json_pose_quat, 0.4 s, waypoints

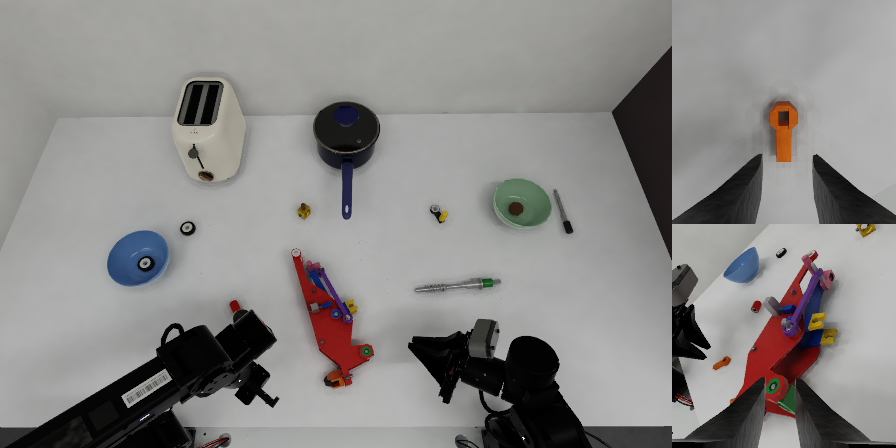R 160 -135 114, 42 86 -29, 63 -51 -59, 17. L 116 172 51, 1 -4 -100, -60 -80 3, 25. Camera 56 -1 805, 44 1 -90, 0 -100 -1
{"right": {"position": [0.160, -0.135, 0.114], "rotation": [0.462, -0.784, -0.178, -0.375], "gripper": 0.017}, "left": {"position": [0.116, 0.172, 0.051], "rotation": [0.016, 0.949, -0.314, 0.008], "gripper": 0.025}}

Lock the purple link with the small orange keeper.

{"right": {"position": [0.156, -0.136, 0.114], "rotation": [0.465, -0.778, -0.184, -0.380], "gripper": 0.016}, "left": {"position": [0.113, 0.176, 0.050], "rotation": [0.010, 0.949, -0.314, -0.002], "gripper": 0.026}}
